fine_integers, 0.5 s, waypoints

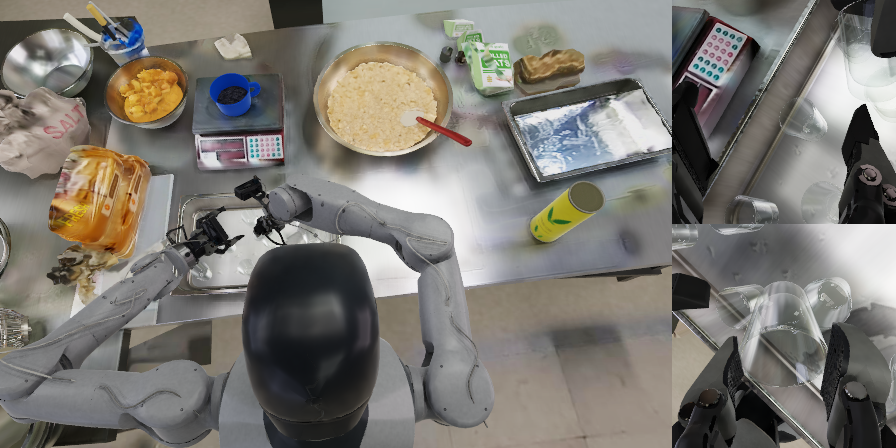R 433 161 164, 3 47 -88, 62 -70 -35, 51. L 448 248 183, 69 -64 -34, -71 -50 -50, 82. Camera 29 -46 1209, 36 0 -93, -4 -100 -2
43264,16056,16432,-25382,-8680,-2616,5149,44817,24844,18294,19731,-15176,17361,8161

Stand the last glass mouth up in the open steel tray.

37784,11726,14689,-28948,-8251,-952,1062,44755,24714,18278,19722,-15200,17330,8208
